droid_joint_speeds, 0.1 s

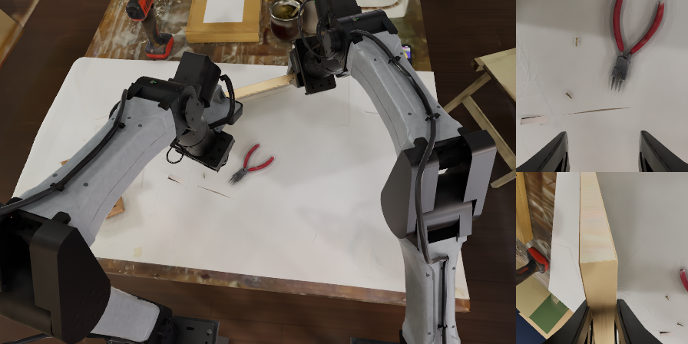R joints 20 131 127 -53 -19 88, 515 16 179, 38 47 -79, -77 -32 -56, 17. L joints -11 92 75 -58 0 11, 334 164 144, 25 -4 -97, -38 -92 -6, 47. Camera 5 -3 721, 45 11 -88, 11 -99 -7

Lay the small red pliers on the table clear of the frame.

[0.00, 0.00, 0.00, 0.00, 0.00, 0.00, 0.86, -0.12, 0.30, -0.05, 0.23, -0.01, 0.09, 0.53]
